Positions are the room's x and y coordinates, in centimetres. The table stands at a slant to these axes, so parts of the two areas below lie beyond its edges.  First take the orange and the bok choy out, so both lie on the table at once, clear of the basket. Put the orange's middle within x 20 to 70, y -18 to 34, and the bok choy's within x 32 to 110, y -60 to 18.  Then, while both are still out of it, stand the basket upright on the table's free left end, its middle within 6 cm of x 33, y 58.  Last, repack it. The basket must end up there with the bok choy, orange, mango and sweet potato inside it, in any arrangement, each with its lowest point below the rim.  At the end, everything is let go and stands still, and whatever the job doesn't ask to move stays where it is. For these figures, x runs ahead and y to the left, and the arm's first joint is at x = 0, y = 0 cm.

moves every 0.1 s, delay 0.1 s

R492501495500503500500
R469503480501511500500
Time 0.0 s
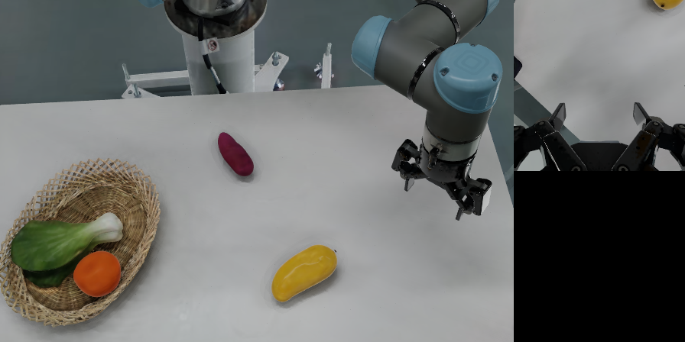C562 R578709344514599490576483437088

R433507460503524501500
R389512441505538501500
R401511448505534501500
R367514440506544502500
R397511457504534501500
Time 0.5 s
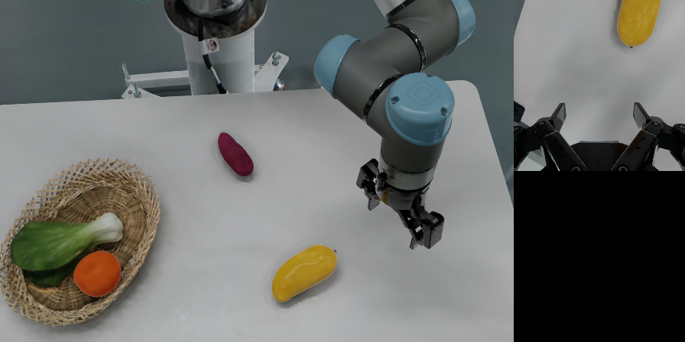C562 R557711332510599490558486420088

R360514452506545502500
R390510466504535501500
R351514464505546501500
R383511475504536501500
R347514478505547501500
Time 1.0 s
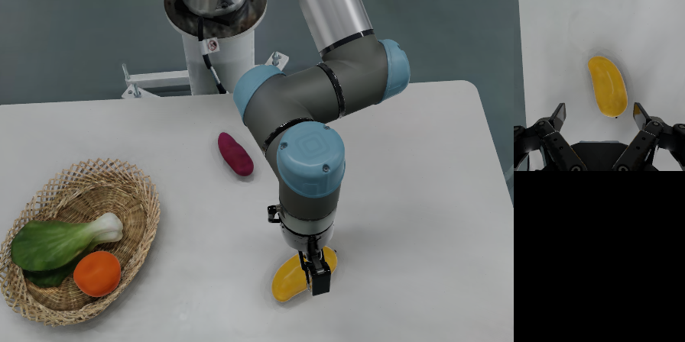C562 R520715319505600492520491402088

R381511486504536501500
R351513493505545501500
R386510497504535501500
R364512505505541501500
R397509506504531500500
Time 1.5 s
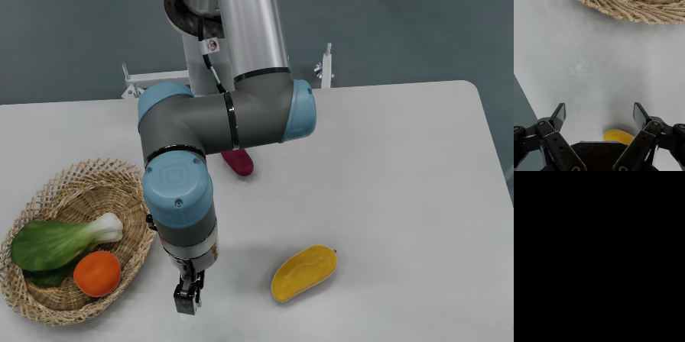C562 R480719315502600495478496403088

R384510513504535500500
R388510517504535500500
R403508517503530500500
R430506514502522501500
R457504509502514500500
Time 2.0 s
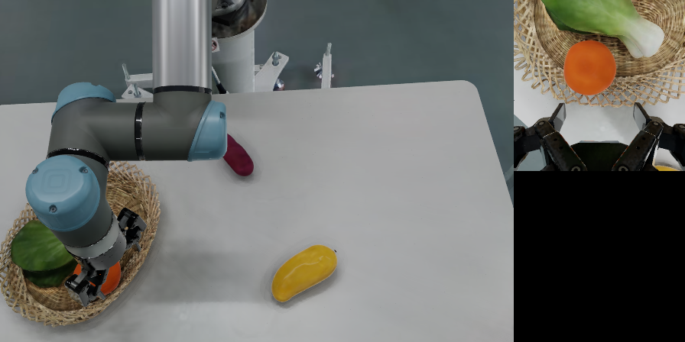C562 R447721318500600499446499416088

R477502505501507500500
R489501502501503500500
R495501501
R498501500
hold
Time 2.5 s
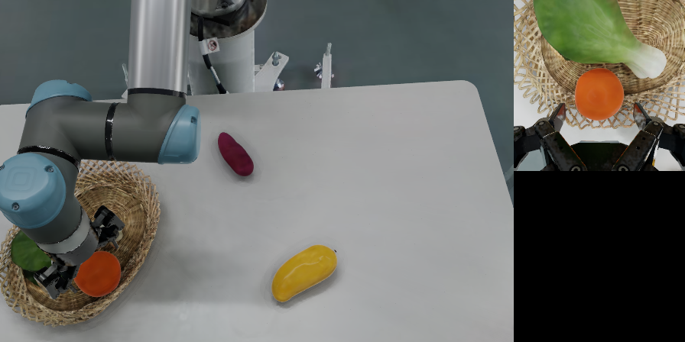C562 R439722320500600500439500421088

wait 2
R499506500
R499512500
R499518500
R499522500
R499524501
R499525501
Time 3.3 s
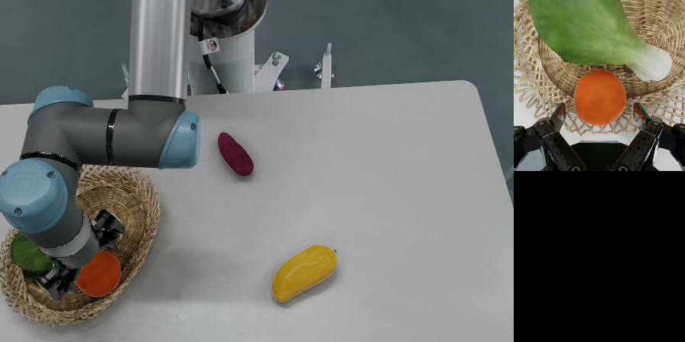C562 R439726320500600500439500421088

R499525501
R499526501
R500521500
R500517500
R500513500
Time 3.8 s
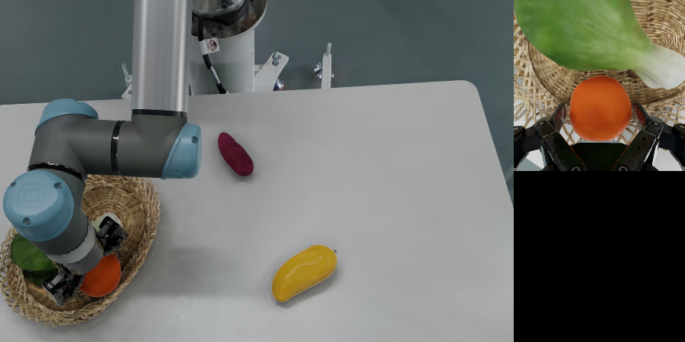C562 R439733320500600500439500421088

R500510500
R500508501
R500506501500500500460
R500504501500500500460
R500503501500500500460
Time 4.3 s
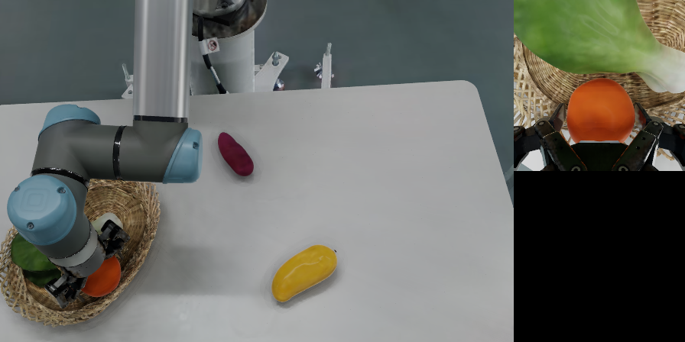C562 R439736320500600500439500421088

hold
R500501500500500500460
R500501501500500500460
R500501501500500500460
R500501501500500500460
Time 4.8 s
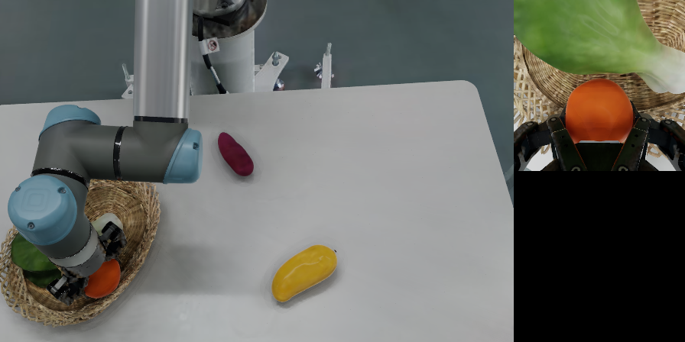C562 R439736320500600500439500421072

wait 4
R500494501
R500488501
R500482501
R500477500
R500473498
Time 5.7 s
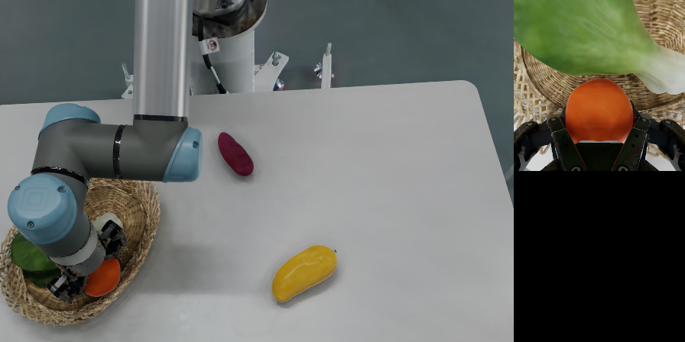C562 R439735321500600501439501421072

R500472498
R500471499
R500471499
R500475499
R500475499
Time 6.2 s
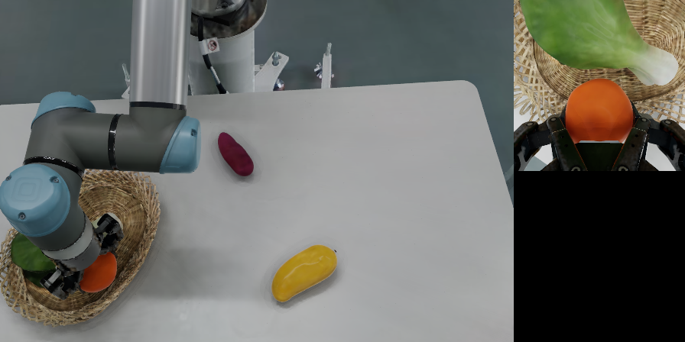C562 R439728320500600501439501421072

R500475499
R500474499
R500472499
R500471499
R500471499
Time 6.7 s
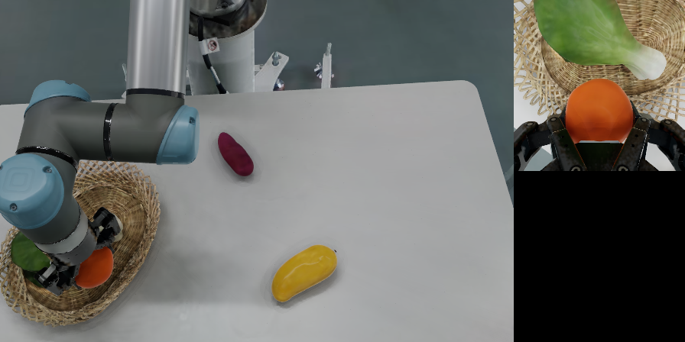C562 R439721320500600501439501421072

R500471500
R500471500
R499475500
R499475499
R499475499
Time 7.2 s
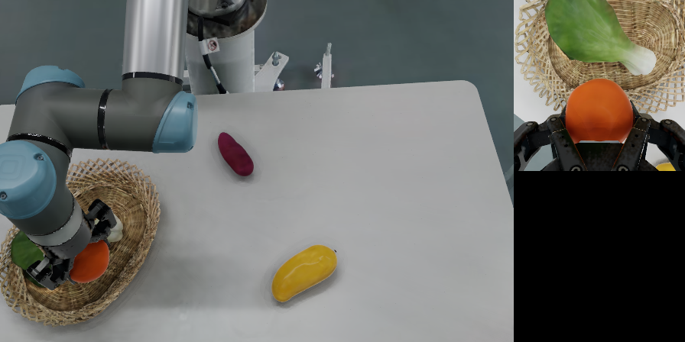C562 R439714320500600501439501421072

R500474499
R500472499
R500471500
R500473500
R500479500
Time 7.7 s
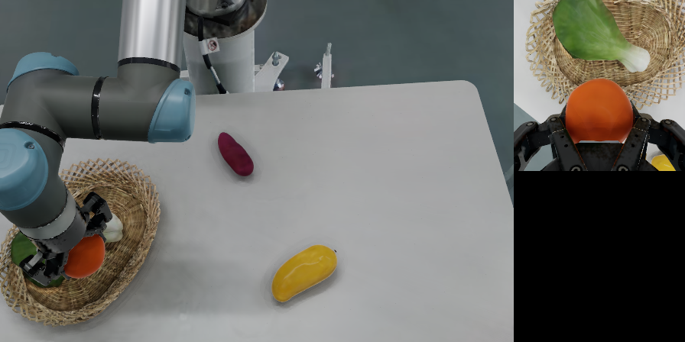C562 R439707320500600501439501421072

R500485500
R500490500
R500493500
R500495500
R500497500
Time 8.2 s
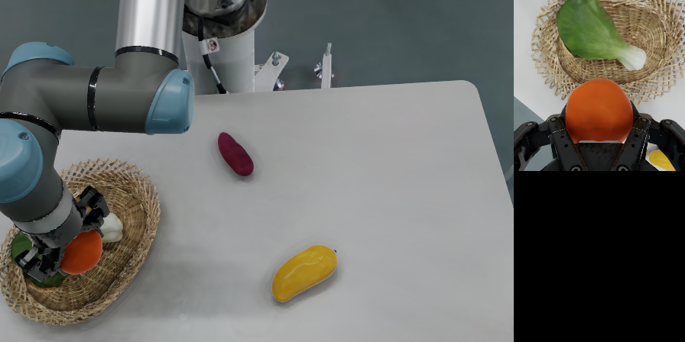C562 R439704320500600500439500421072

hold
hold
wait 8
R510506500500497500490
R535520503500488500490
R571538509500475500490
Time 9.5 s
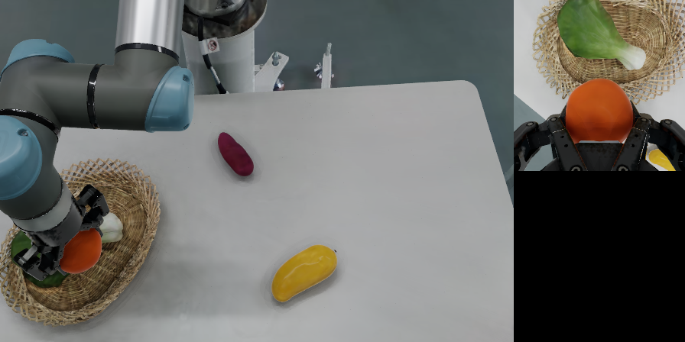C562 R439703320500600500439500421072

R608557521500460500490
R595547520500465500490
R612556534500457500490
R619561548500452500490
R596549542499461500490
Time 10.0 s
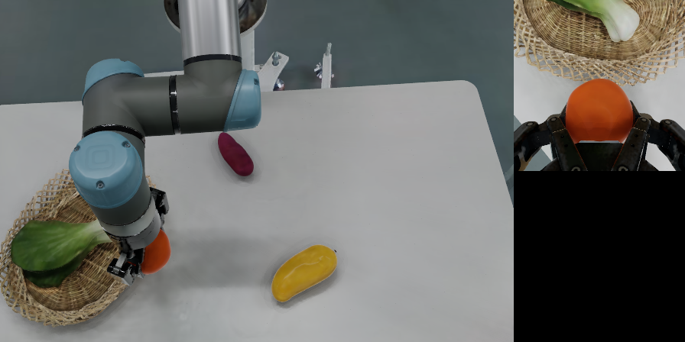C562 R465718325500600501469501405072

R597550552499458500490
R586545555499460500490
R570537549499466500490
R550526537500475500490
R530515523500485500490
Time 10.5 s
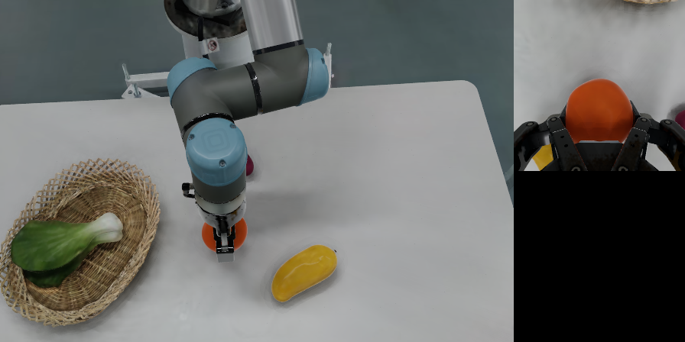C562 R493733340500600500511500401072

R516507512500492500490
R508502506500496500490
R504499502
R502498501
R501498500
